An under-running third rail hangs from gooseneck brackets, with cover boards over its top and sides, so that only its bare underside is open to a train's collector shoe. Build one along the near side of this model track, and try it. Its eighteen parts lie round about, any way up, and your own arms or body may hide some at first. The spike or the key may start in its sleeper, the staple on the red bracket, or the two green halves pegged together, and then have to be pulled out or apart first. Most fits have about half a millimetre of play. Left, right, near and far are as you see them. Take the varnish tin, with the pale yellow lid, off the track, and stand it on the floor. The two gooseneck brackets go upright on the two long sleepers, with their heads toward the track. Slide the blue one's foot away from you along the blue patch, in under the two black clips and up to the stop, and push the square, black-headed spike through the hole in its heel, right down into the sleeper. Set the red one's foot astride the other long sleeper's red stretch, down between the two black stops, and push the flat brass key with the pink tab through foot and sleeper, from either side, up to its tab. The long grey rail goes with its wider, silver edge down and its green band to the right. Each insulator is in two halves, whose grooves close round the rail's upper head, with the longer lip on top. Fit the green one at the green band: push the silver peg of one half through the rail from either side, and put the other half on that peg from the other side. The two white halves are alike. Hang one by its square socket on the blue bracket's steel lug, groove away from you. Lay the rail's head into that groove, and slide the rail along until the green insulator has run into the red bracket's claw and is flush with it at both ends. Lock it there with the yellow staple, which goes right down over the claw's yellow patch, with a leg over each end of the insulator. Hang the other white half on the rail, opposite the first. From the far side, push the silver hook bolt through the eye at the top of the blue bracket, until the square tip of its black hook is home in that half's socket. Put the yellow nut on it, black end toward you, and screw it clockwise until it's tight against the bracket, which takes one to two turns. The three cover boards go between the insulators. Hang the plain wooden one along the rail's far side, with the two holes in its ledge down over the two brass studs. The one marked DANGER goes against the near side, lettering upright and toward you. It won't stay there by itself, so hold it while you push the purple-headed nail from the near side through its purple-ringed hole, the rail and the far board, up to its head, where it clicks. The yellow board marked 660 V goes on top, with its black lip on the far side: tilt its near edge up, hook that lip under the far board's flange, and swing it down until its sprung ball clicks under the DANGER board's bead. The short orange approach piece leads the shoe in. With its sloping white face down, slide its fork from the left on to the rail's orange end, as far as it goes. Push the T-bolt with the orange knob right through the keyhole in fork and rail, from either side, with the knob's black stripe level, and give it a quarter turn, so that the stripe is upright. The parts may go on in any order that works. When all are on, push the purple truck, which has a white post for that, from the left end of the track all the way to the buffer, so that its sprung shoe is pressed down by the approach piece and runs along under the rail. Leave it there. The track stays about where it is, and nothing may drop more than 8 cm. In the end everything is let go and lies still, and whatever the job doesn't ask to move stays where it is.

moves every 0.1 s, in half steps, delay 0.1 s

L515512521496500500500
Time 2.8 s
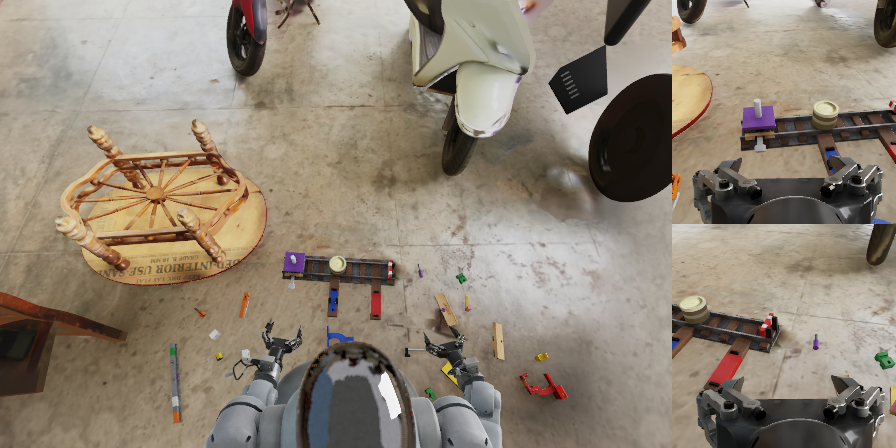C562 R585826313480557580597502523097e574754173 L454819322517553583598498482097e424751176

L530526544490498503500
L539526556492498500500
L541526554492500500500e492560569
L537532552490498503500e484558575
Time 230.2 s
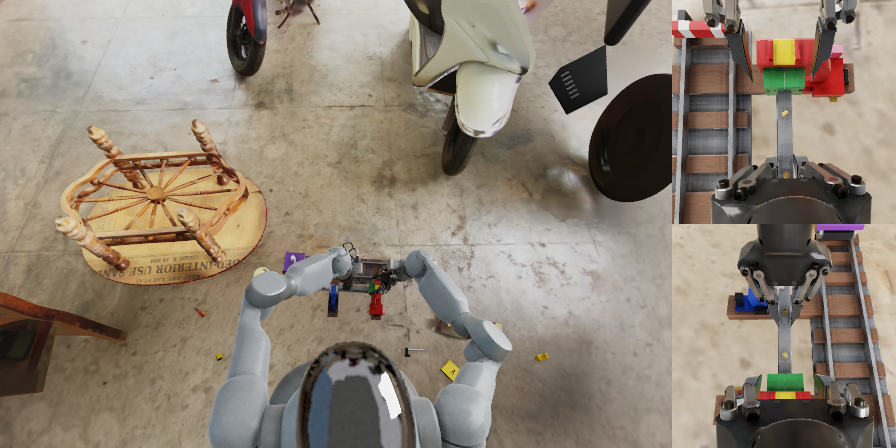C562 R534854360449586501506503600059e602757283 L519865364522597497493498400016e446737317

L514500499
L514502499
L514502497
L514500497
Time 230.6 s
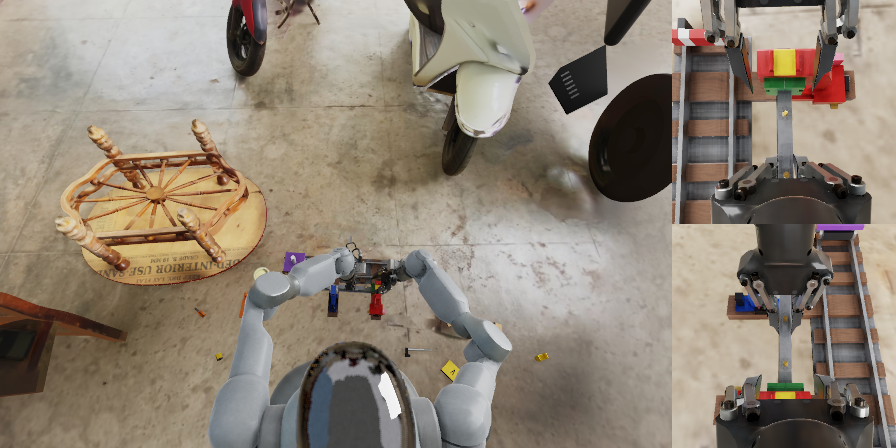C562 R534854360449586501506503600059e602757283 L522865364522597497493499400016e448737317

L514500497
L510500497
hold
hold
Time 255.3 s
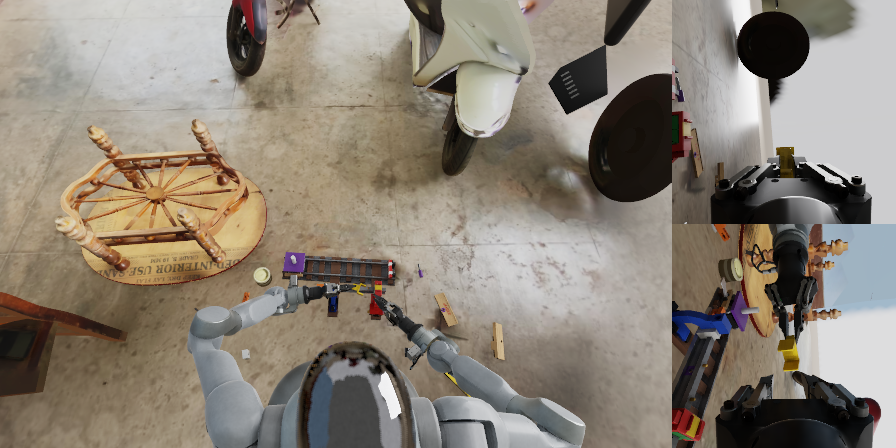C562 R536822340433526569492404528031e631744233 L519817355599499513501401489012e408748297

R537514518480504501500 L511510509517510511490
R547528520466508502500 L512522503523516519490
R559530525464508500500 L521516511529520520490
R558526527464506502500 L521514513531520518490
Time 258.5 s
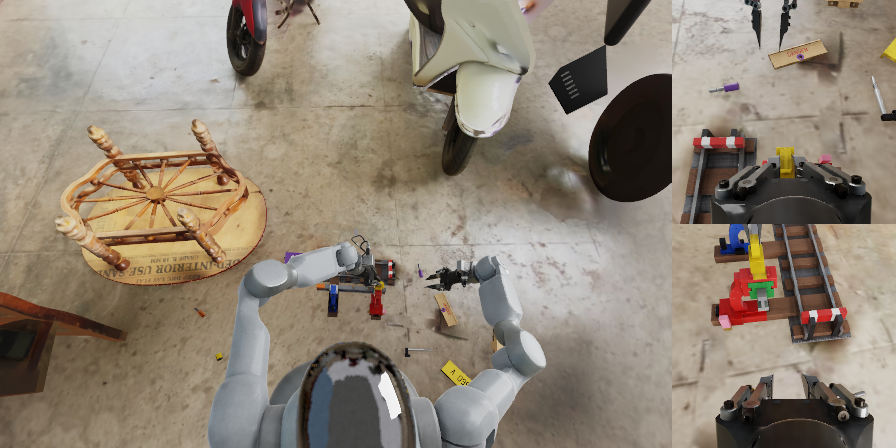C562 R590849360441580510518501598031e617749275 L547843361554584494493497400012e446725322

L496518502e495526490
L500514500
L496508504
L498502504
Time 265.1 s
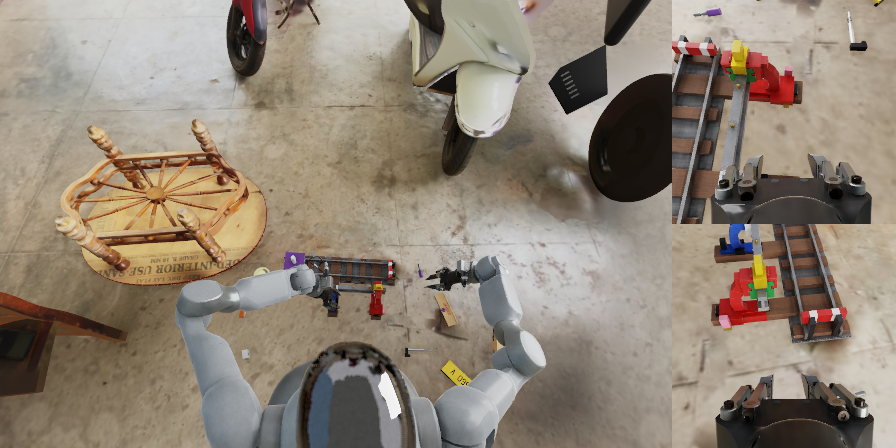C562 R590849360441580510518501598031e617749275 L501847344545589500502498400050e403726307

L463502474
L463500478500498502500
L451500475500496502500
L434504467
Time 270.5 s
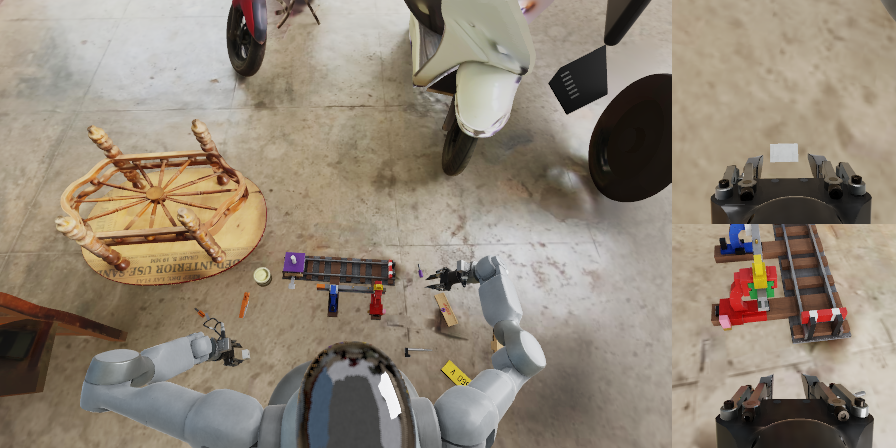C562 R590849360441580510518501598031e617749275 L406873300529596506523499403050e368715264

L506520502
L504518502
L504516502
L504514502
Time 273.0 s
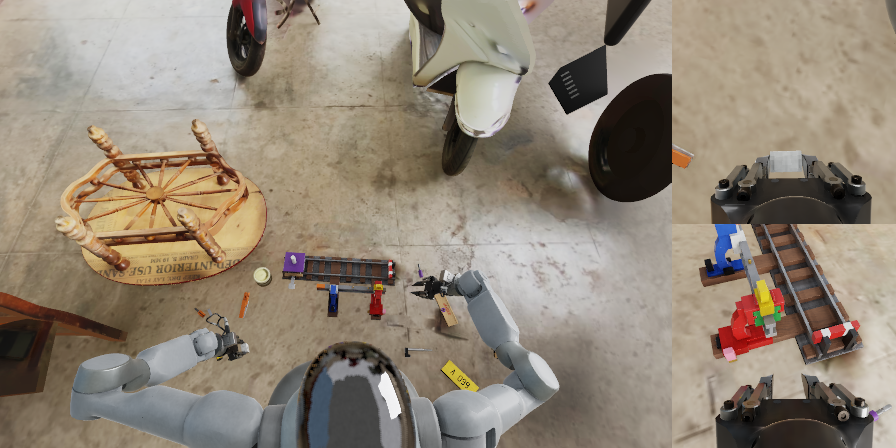C562 R570850353445581521538502592031e623751259 L412861308524596513534505406034e366710260

R453490486502508500500 L535478526502490498490
R447494485502516500500 L538482540502484500490
R426496472500516502500 L557476555504484500490
R449494483500510502500 L540484536504490500490
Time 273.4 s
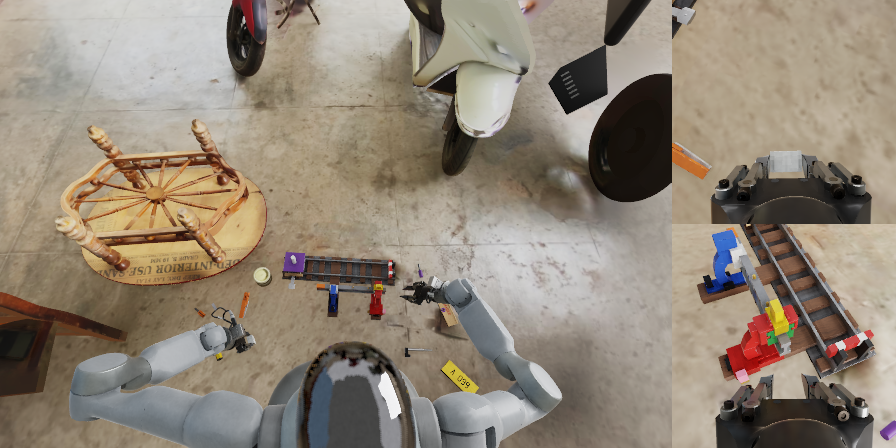C562 R560850350448581527547501588031e623753253 L419857315522596517543506410034e366710261

R447492485500510502500e487522475 L540486536502490498490e504516508
R445496483500516500500e482528467 L542488540500484500490
R423494474500516502500 L559484555504482498490
R443492485502510504500 L540490532502490498490
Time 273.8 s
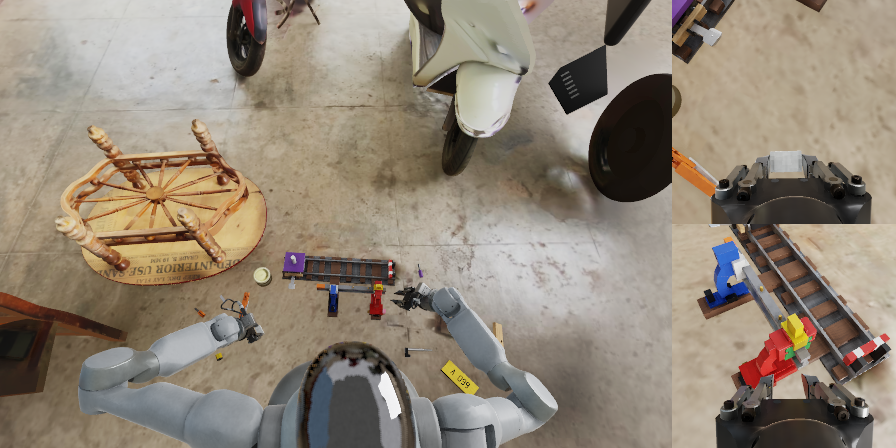C562 R550850346451581532556501583031e620758247 L428854324521596521553507415034e368714264

R445490487502510504500 L536494530500490498490
R445496483500516500500 L542492542500484500490
R421494474500516502500 L557488555502484498490
R443492483500510504500 L536492534502490498490
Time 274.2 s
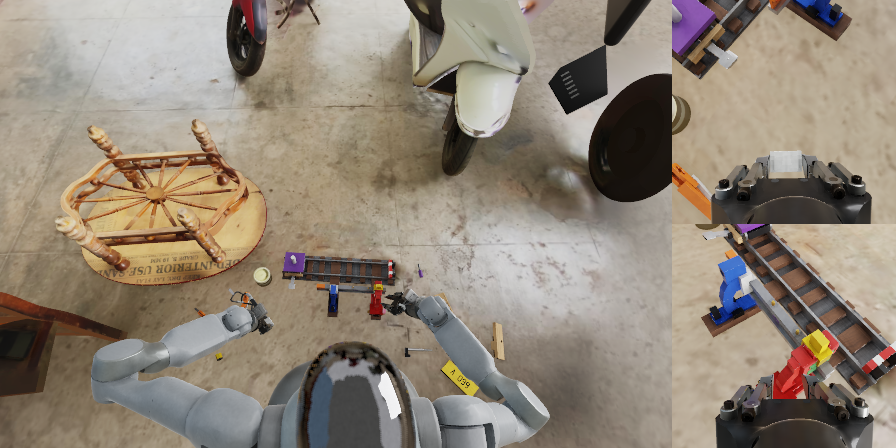C562 R539850343455581537564500577031e616762243 L437853332519596522561506421034e371718270

R472492493 L532494534502488500490
R500496504e510490507 L538494540498484500490
Re515488511 L557490553500484498490e529516553
R504500498 L530492538502488500490e520500541
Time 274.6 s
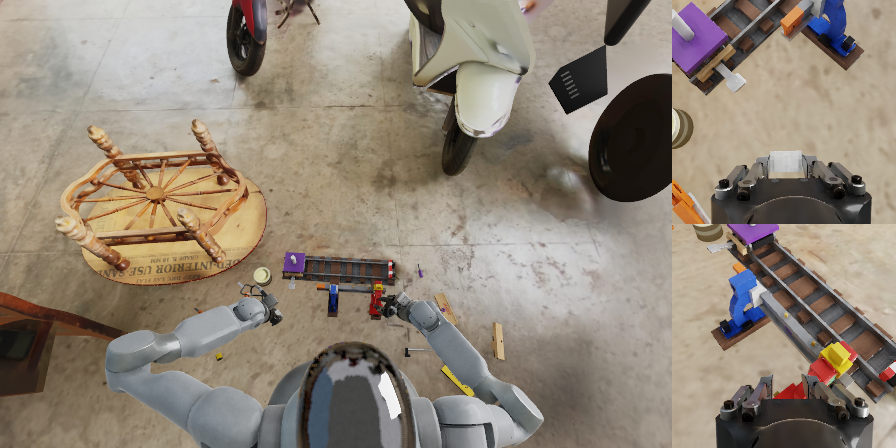C562 R535849342454580538565502576031e615764241 L445851340518595524569505428034e375722276

L530496534502490500490
L538498540500484500490
L555492553500484498490
Re513488511 L532494536500490498490e526496543
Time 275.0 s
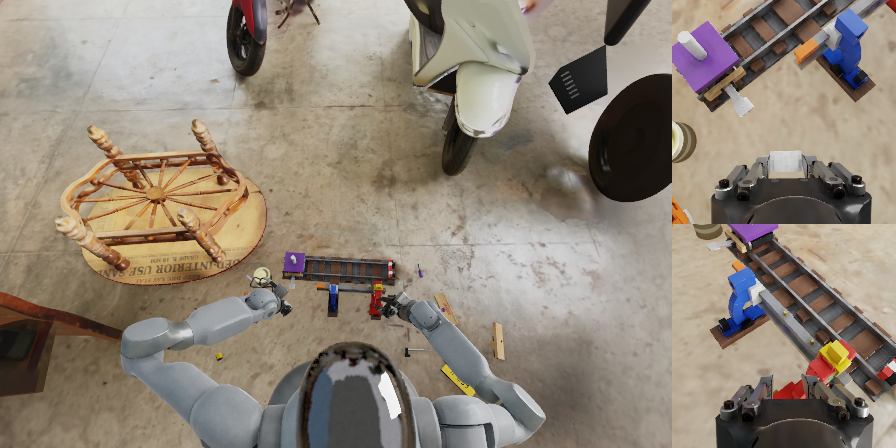C562 R535849342454580538565502576031e616763242 L454850348516595525576505435034e380724285

Re515486513 L528496537502488500490e528490547
L534498544500484502490
L555494551500484498490
L530494538502488498490
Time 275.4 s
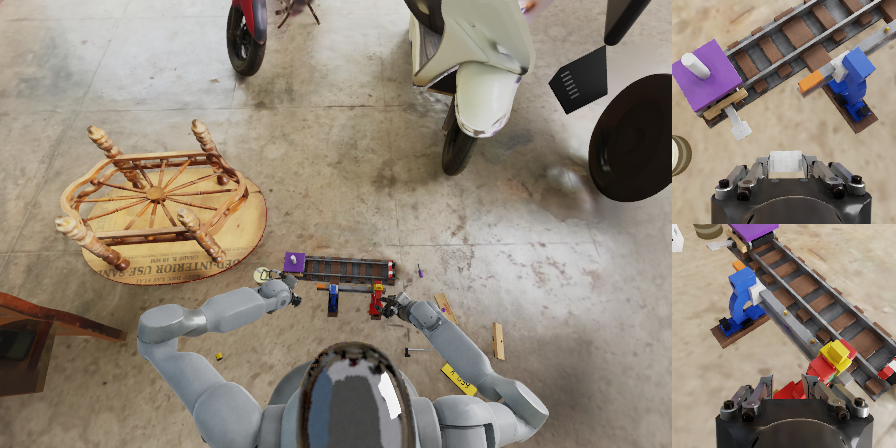C562 R535849341454580538565502576031e617761244 L462849356514595527582504443034e387725294

L528498537502488500490e534492540
Re513486513 L538500542500482500490e549492553
Re515484515 L555494555500482500490
R504502498 L528498537500488500490
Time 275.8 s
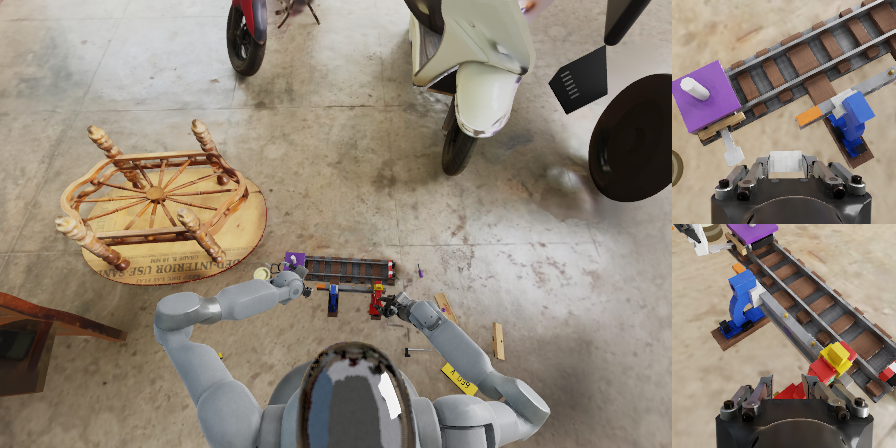C562 R535848342454580538565501576031e618760245 L470848364512595528588503453034e396726302

R500504496 L528500537502488500490
L538504542500482500490e552496541
L561500551500480498490e569494550
Re511486515 L528498541502488500490
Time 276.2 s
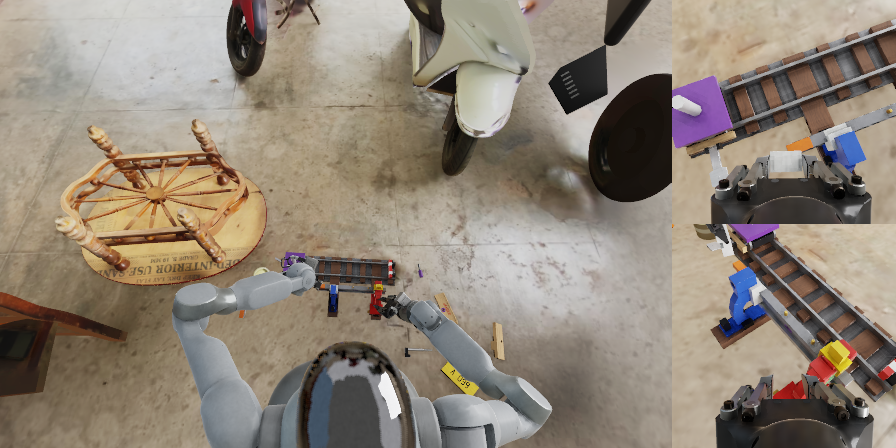C562 R535849342454580538565502576031e619759246 L480848372510595528593501462034e405728308

Re513484517 L524506535500486500490
R506502498 L538512540498480500490e562508529
R502504496 L563510547500478498490e578512532
R502500500 L530506536500486500490
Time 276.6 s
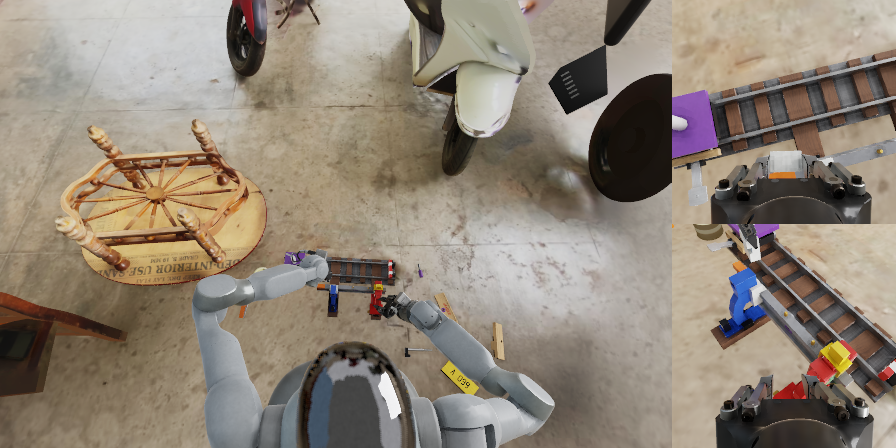C562 R535849342454580538565502576031e621757248 L489850379508596528596500473034e417729313

Re509488512 L517526517498484500490
Re511484515 L520542503496480498490
R504504498 L532544494496482498490
R502504496 L520534503496484500490e542520504
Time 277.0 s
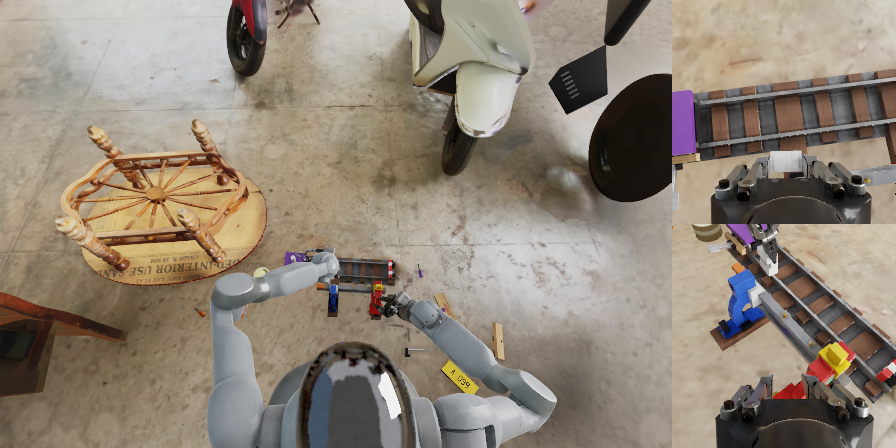C562 R535849342454580538565502576031e622755249 L494856380506596527599499484034e426733315

L508522506498488500490e528508505
L500518498500494500490
Re509486516 L495518490
Re511482519 L499516484500496500490
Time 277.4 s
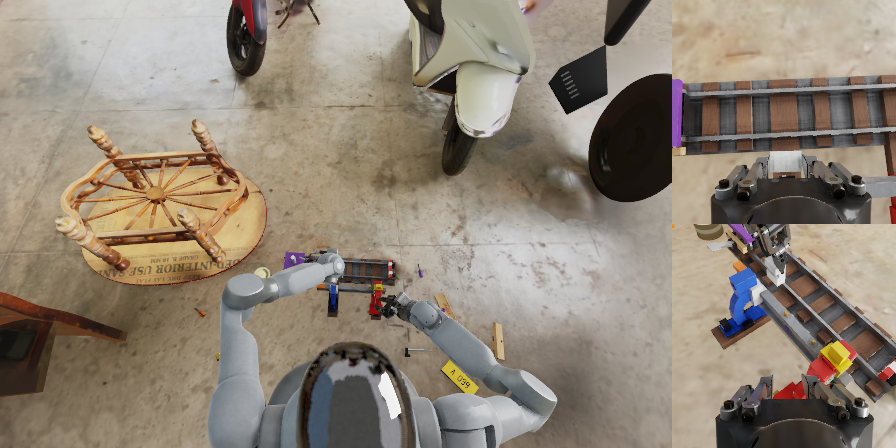C562 R535848342453580538565502576031e622755250 L496860380504596526599498490034e431736315

R504502498 L499512488
R500504496 L501512488
L501512488498498500490
L501512488
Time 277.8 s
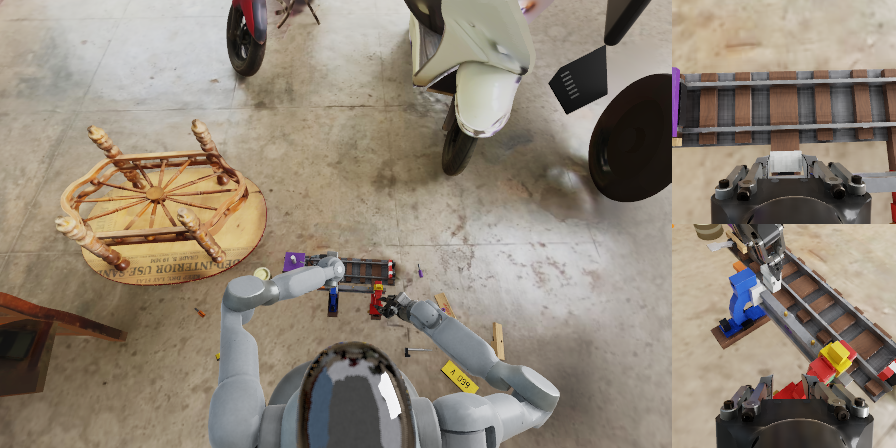C562 R535849342454580538565502576031e624752252 L496862377504597526600498491034e431737315

Re509486516 L500510492
Re509486516 L498506498
R506504496 L498502500
R502504496
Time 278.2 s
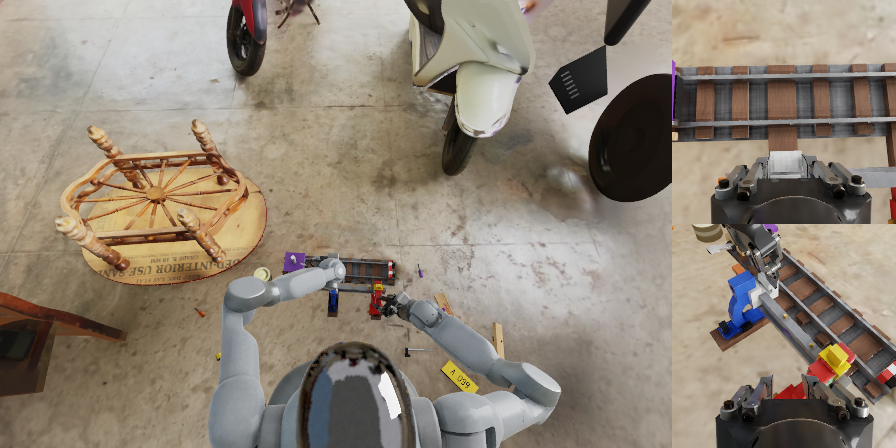C562 R535849342454580538565502576031e624751254 L496863376504597525600498492034e431738314

hold
L496502500
L496502500
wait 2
L496498494502498500490
L495496490
L499498488
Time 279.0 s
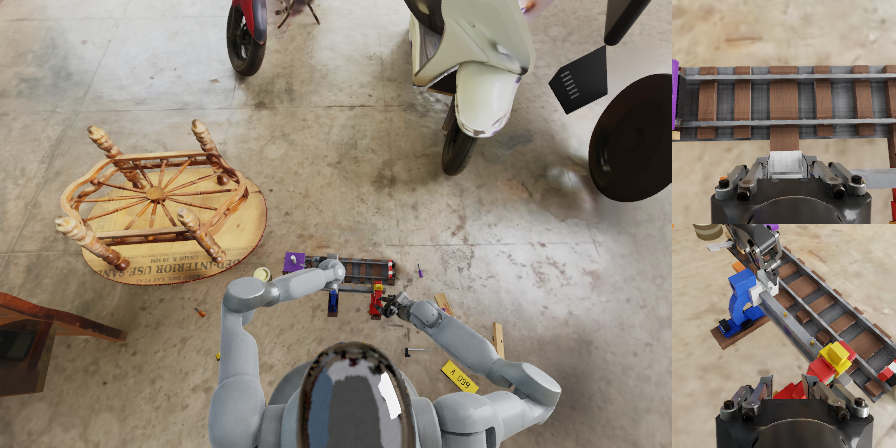C562 R535849342454580538565501576031e625751254 L495863375504596526600498493034e430738314

L504498492
L502500494
L500500494
L500500492
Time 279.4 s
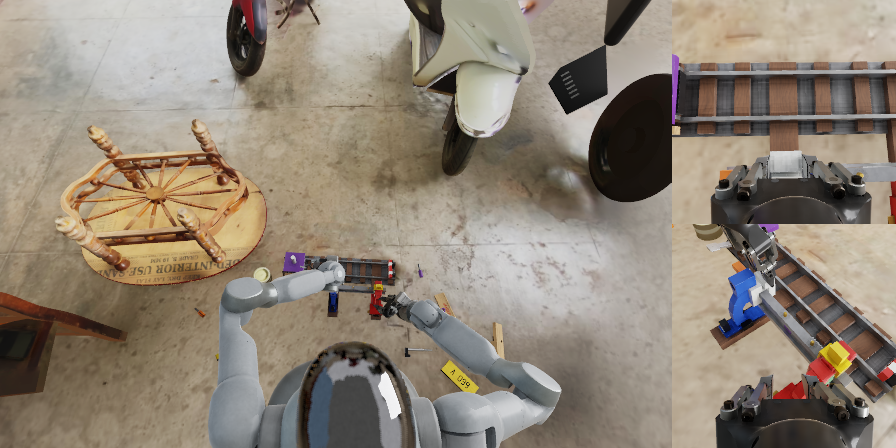C562 R535849342454580538565501576031e625751254 L496862374504596526600498493034e429738314

L500500492
L500500492
L500500494
L500502494
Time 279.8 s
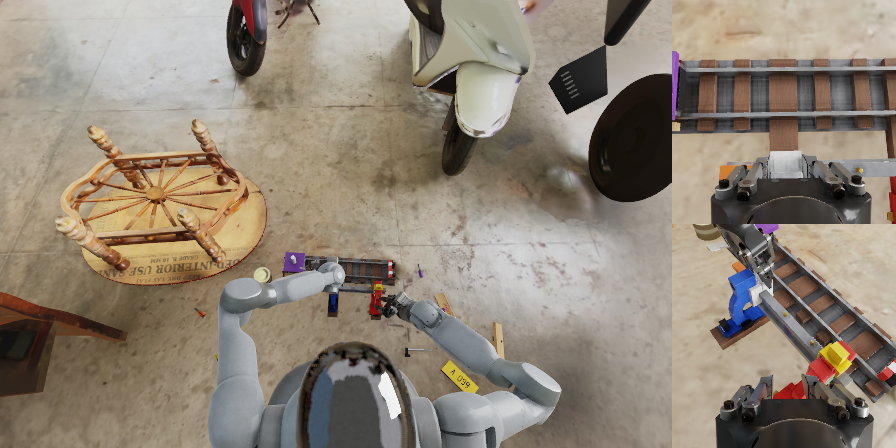C562 R535849342454580538565501576031e625751254 L496862373504596526600498493034e428738314

L500502494
L500502494
L500502494
L500502494
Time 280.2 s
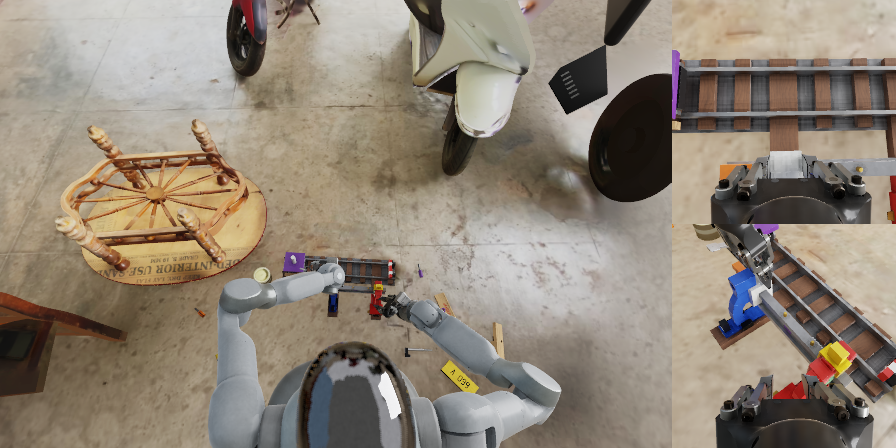C562 R535849342454580538565502576031e625751254 L495862373504596527600498493034e428738314

L500502496
L500502496
L500502496
L500502496
L500502496
L500502496
L500502496
L500502496
L500502496
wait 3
L500500498
L500500500
L500500500500500500514
L500500500500500500510
L500500500500500500508
L500498504
L500498504
